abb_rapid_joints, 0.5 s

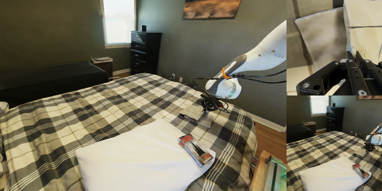R joints -39 36 2 -121 15 165 40, 476 -360 167, 16 -1 -99, 99 -5 16, 9. Camera 263 485 710, 64 -57 -52, -64 -77 5
MoveAbsJ [-39.0,36.0,1.7,-121.2,14.9,164.7,40.2], vmax, fine, tool0;
g_MoveTo 9.4;

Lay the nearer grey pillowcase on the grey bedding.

MoveAbsJ [-39.9,34.4,2.4,-122.8,14.5,164.6,39.6], vmax, fine, tool0;
g_MoveTo 0.0;
